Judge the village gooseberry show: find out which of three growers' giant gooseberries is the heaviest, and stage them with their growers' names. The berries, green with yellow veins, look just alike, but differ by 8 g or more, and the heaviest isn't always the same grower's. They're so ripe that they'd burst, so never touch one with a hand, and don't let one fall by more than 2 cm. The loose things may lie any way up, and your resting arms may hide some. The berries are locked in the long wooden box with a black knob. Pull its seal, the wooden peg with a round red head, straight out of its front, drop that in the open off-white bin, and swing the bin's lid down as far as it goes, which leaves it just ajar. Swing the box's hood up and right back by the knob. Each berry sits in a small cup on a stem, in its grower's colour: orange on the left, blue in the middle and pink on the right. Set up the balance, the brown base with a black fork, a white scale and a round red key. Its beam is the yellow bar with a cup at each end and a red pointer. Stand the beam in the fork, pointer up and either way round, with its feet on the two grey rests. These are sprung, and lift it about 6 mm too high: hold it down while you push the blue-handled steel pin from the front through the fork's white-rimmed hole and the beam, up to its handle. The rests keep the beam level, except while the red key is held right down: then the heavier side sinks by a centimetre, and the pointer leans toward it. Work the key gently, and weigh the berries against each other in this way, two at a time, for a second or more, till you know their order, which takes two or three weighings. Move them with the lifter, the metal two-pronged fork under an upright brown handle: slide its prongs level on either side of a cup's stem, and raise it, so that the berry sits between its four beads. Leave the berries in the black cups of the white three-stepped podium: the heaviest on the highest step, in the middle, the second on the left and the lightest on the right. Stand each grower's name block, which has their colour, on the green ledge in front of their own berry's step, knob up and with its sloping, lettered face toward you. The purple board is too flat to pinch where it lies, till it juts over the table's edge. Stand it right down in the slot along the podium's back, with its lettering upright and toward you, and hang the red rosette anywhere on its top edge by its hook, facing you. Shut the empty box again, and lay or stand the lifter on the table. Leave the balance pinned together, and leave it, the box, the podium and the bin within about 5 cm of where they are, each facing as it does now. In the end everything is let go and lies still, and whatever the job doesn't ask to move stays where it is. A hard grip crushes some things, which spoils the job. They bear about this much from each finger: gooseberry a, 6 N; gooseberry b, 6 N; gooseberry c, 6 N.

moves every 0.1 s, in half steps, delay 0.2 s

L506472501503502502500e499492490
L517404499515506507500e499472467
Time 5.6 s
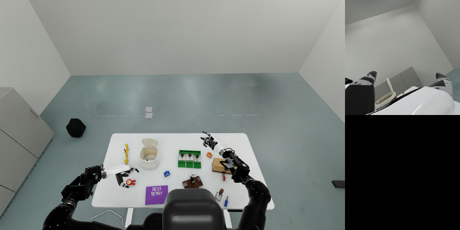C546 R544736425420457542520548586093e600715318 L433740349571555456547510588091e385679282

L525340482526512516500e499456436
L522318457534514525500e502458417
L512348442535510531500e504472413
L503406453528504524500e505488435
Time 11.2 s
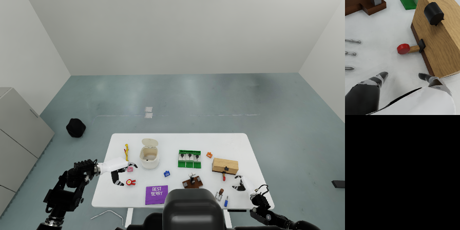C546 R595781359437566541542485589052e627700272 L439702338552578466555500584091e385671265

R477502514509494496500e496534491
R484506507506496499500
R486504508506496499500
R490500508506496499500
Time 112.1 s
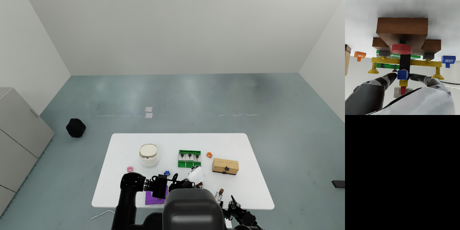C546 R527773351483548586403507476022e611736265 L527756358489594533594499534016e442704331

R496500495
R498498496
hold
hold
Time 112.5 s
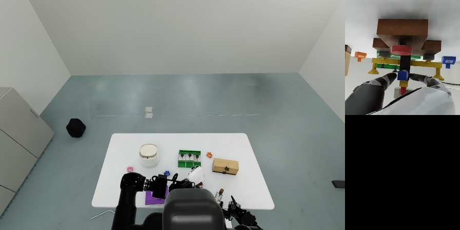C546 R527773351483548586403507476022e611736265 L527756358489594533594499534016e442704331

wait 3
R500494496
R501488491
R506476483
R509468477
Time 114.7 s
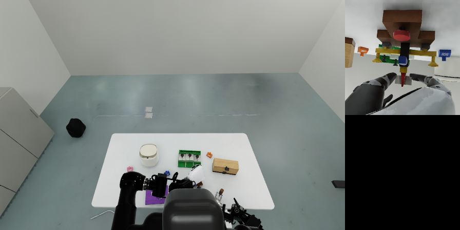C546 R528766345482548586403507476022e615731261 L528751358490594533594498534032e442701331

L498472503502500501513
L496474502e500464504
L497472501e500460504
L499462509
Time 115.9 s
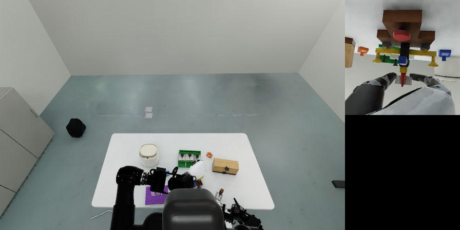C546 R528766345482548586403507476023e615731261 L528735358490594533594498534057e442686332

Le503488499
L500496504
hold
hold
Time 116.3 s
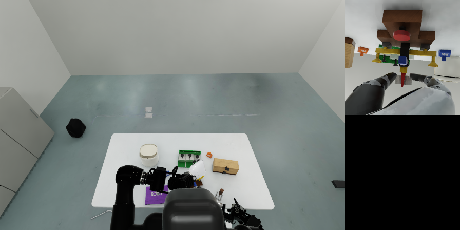C546 R528766345482548586403507476023e615731261 L527735358489594533594499534057e441685332

hold
L498504503e498500499
L494512510497498498500e491502499
L486522519490498494500e478506498
L477532530487496490500e464510497
L466540540486496489500e454514495
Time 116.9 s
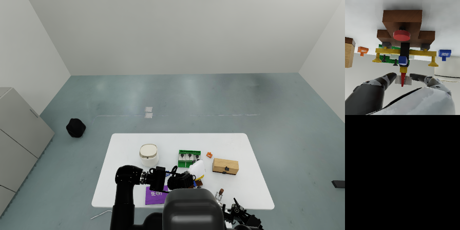C546 R528766345482548586403507476023e615731261 L527736359491595531594498534057e440685332

L457548544486498489500e447516491
L441554546487500487500e438516486
L430558541487502487500e433516483
L416564538487504490500e432516477
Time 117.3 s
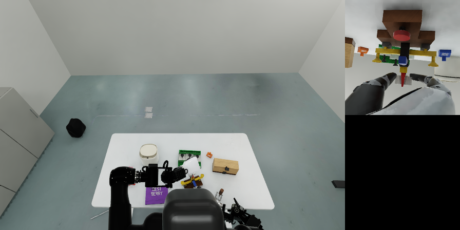C546 R528766345482548586403507476023e615731261 L520746367501598521594492533057e429688330

L403568528489508495500e432516473
L392570516489510498500e434514469
L382572501490512501500e437512466
L377572486491514504500e440510463
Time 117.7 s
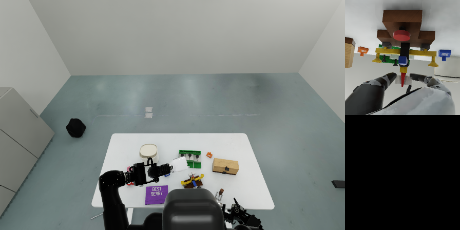C546 R528766345482548586403507476023e615731261 L505758371506599514596490527057e418690326

L377570474490514505500e446508462
L383562466491514506500e454504465
L394554458493514507500e462502467
L410542459493512507500e468502471
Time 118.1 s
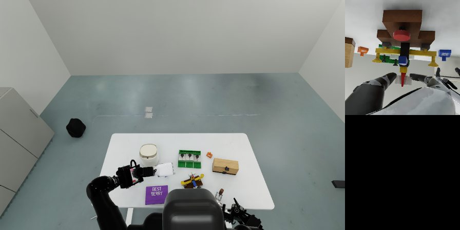C546 R528766345482548586403507476023e615731261 L478774366505600506599495514058e406692319

L431530467492510505500e478502479
L458518481495504504500e487500487
L483508494e496500495
L496504495
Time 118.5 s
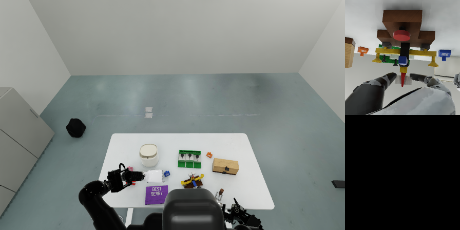C546 R528766345482548586403507476023e615731261 L464780359501600501600499506058e401692314

hold
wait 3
L501508498
L501514498
L501524498
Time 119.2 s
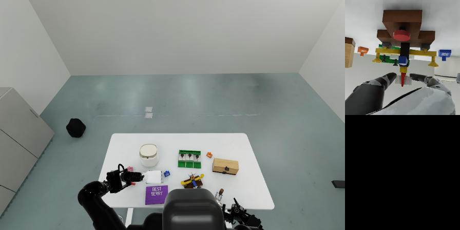C546 R528766345482548586403507476023e615731261 L464781359501600501600499507058e401693314

L501528498
L502522497
L502512497
L501508498
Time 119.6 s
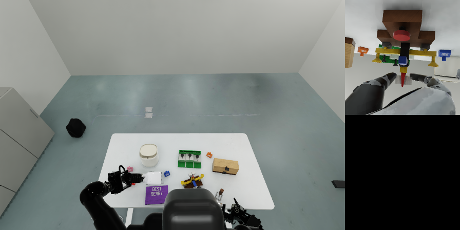C546 R528766345482548586403507476023e615731261 L464785358500600501600499507058e402695314

L501506498
L501504494
L501502487e502490504
L500500481e501486503
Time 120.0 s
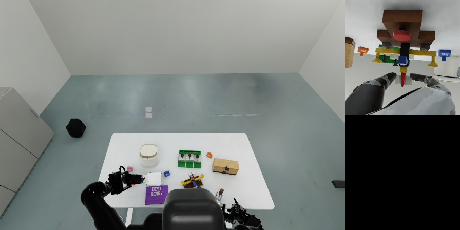C546 R528766345482548586403507476023e615731261 L464786358501600501600499507058e402695315

L504494482
L503496480
L499500486
L499500486
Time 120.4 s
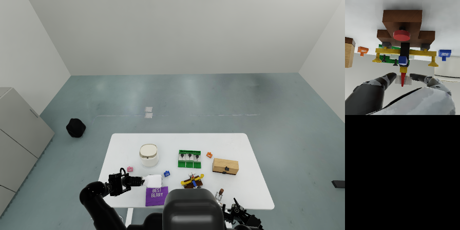C546 R528766345482548586403507476023e615731261 L464786354501600501600499507058e401694314

L500502481
L499502478
L499504478
L498504480e502490504
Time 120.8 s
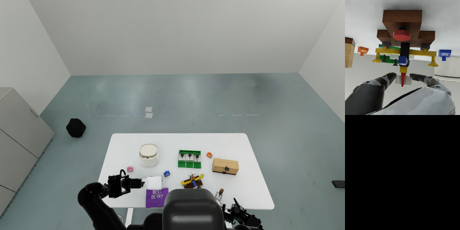C546 R528766345482548586403507476023e615731261 L465786351501600502600499507058e400693313

L498504480e504488505
L500504481
L501506484
L498506485
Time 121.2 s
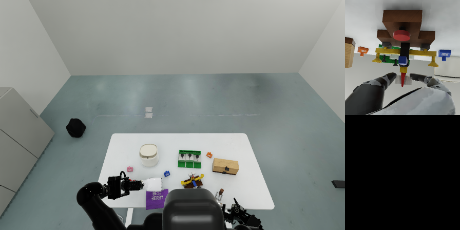C546 R528766345482548586403507476023e615731261 L465786349501600502600499507058e400691313

L499506483
L497506482
L497506482
L497506482e506492506
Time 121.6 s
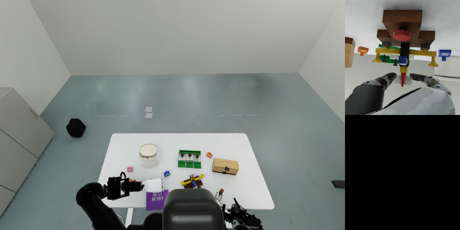C546 R528766345482548586403507476023e615731261 L465785347501600502600499507058e400691313

L498508485e507492507
L499508483
L500506481
L499506478
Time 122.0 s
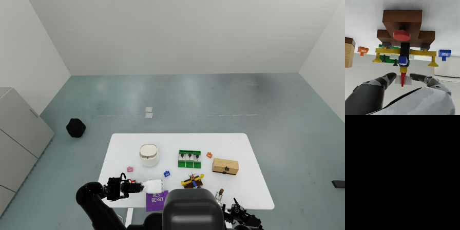C546 R528766345482548586403507476023e615731261 L465785346501600503600498508058e400690313

L498508480
L497508482
L497508482
L498508485e507494507
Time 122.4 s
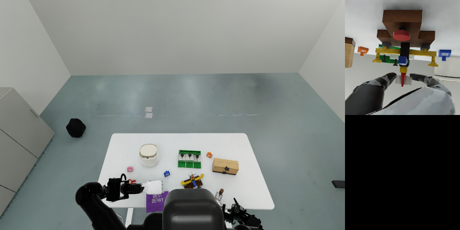C546 R528766345482548586403507476023e615731261 L465785345501600503600498507058e400689313

L496508488e507494507
L497508489
L497508489
L496508488
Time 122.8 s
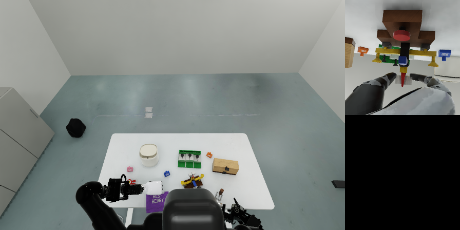C546 R528766345482548586403507476023e615731261 L465785344502600503600498508058e400688313

L496508488
L497508489
L497508489
L496508488
L496508488
L497508489
L497508489
L496508488
L496502491
L496496491
L497486493
L499474502498500499500
L501470506
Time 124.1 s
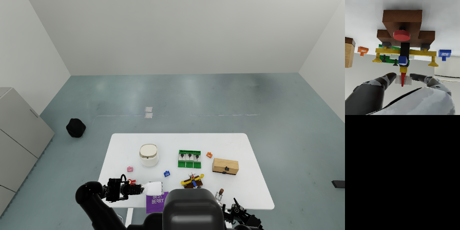C546 R528766345482548586403507476023e615731261 L465784342501600501600499507058e400687313

L503470499498494496500
L505472491494490494500
L505472489491490495500
L503482495495494497500
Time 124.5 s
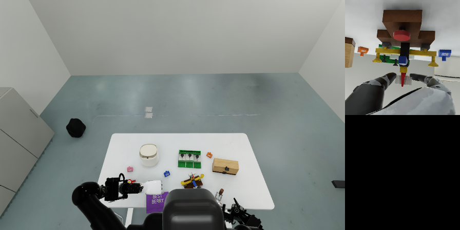C546 R528766345482548586403507476023e615731261 L466779342503600498599497511058e398684311

L504486490494490494500
L507488481488484493500
L507488476486482492500e494492491
L507488476486482489496
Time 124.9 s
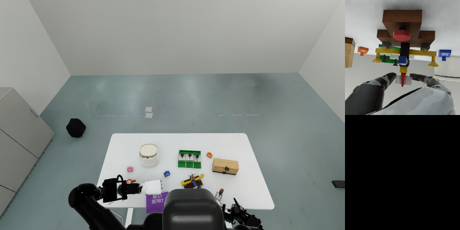C546 R528766345482548586403507476023e615731261 L467776339508599491598494519058e396682309

L509484477486482489500
L506488478486482492500
L505490477485482491500
L503488476483480490500
